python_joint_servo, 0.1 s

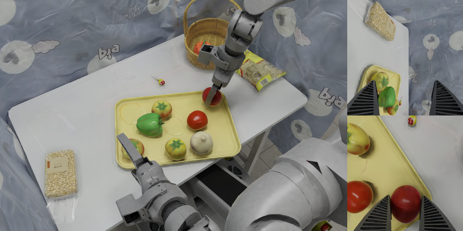R joints 24 -46 -128 -106 132 -46 -33, 484 -153 55, 16 9 -98, 50 -86 0, 67. L joints 154 -17 -12 -163 -97 22 25, 361 248 185, 93 -3 -38, 38 0 93, 119. Camera -46 379 906, 50 -34 -80, -56 -83 0
right.servo_j([0.420, -0.798, -2.228, -1.853, 2.312, -0.803, -0.569])
right.gripper.move(0.067)
left.servo_j([2.682, -0.302, -0.213, -2.839, -1.687, 0.376, 0.436])
left.gripper.move(0.119)

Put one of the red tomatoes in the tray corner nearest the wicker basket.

right.servo_j([0.398, -0.795, -2.233, -1.844, 2.295, -0.791, -0.559])
right.gripper.move(0.062)
